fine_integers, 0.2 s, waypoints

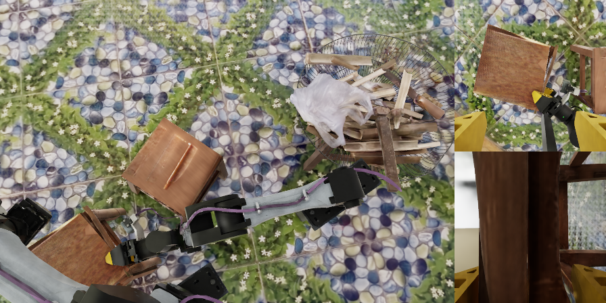R 209 356 257, 32 93 -18, 3 -19 -98, 58. L 294 396 610, 22 12 -97, 34 -94 -4, 64. Camera 25 86 1348, 24 -16 -96, -55 -83 0
20902,35625,25744,-17448,2143,-3070,5793,29408,39616,60962,-29896,-5093,-3691,6387

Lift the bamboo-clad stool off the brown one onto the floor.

20889,35428,25152,-17706,2181,-3020,1753,30287,39258,61616,-30066,-5371,-4651,6394
